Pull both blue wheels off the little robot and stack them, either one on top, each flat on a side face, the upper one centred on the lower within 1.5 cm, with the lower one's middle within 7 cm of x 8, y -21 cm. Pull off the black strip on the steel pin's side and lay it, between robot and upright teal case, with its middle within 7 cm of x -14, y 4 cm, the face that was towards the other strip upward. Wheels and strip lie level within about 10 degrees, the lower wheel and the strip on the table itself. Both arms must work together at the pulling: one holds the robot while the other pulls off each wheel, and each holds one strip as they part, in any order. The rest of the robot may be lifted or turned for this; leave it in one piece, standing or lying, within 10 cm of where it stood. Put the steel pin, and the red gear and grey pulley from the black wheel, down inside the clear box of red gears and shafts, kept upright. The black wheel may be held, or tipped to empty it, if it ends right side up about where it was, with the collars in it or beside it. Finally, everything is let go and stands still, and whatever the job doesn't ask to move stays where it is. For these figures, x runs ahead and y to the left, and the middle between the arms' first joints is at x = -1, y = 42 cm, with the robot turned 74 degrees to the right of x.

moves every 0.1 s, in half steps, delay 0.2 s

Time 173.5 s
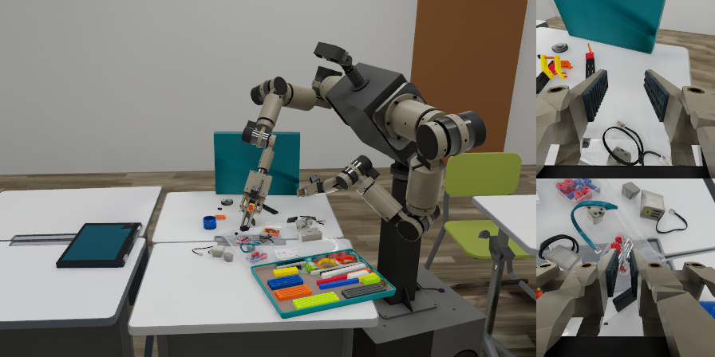C520 R480694666471577443404476516014e507591760 L533684711466546582592501538038e614678627

R523450549501500503520
R514470526500498500512
R504494506
hold
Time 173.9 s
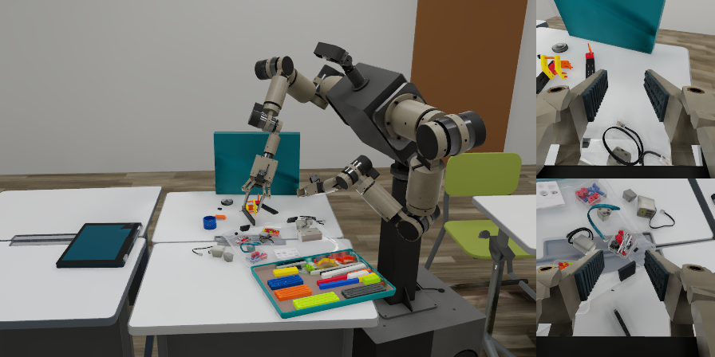C520 R485684676471577443404476516044e513573761 L533684711466546582592501538038e614678627

hold
hold
hold
hold
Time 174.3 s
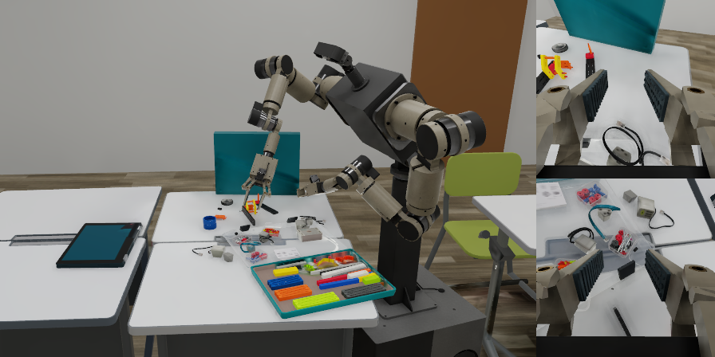C520 R485683676471577443404476516045e512572762 L533684711466546582592501538038e614678627

hold
hold
hold
hold
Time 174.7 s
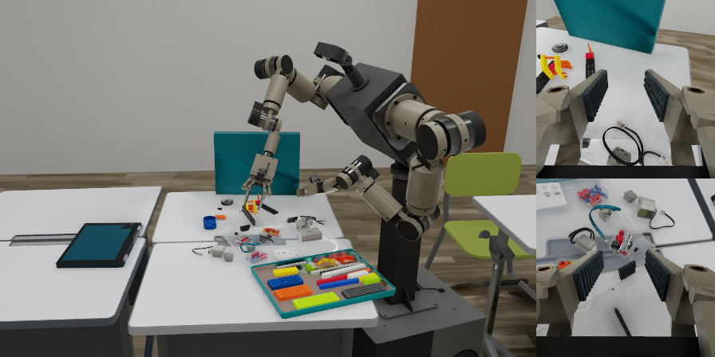C520 R485683676471577443404476516045e512572762 L533684711466546582592501538038e614678627

hold
hold
hold
hold
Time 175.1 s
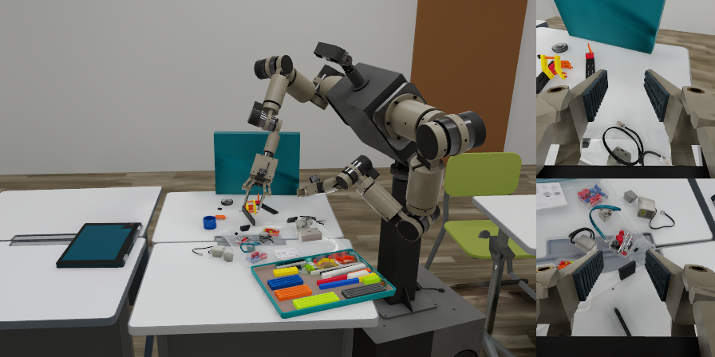C520 R485683676471577443404476516045e512572762 L533684711466546582592501538038e614678627

done
